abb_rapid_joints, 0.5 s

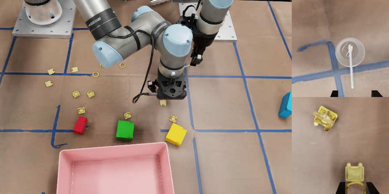R joints 129 -56 92 -127 -90 39, 427 139 35, -1 0 -100, 0 -100 0, 24. L joints -86 -74 -145 -52 89 105, 294 256 84, -1 -3 -100, -98 18 0, 36. Camera 866 16 804, -49 6 -87, 2 100 6
T_ROB_R: MoveAbsJ [128.8,-55.5,92.5,-127.2,-90.4,38.5], vmax, fine, tool0;
T_ROB_R: g_MoveTo 23.8;
T_ROB_L: MoveAbsJ [-86.0,-73.5,-144.9,-51.8,88.9,104.7], vmax, fine, tool0;
T_ROB_L: g_MoveTo 36.2;

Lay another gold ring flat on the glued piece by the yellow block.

T_ROB_R: MoveAbsJ [128.0,-53.4,91.3,-128.3,-90.4,37.7], vmax, fine, tool0;
T_ROB_R: g_MoveTo 14.7;
T_ROB_L: g_MoveTo 36.5;
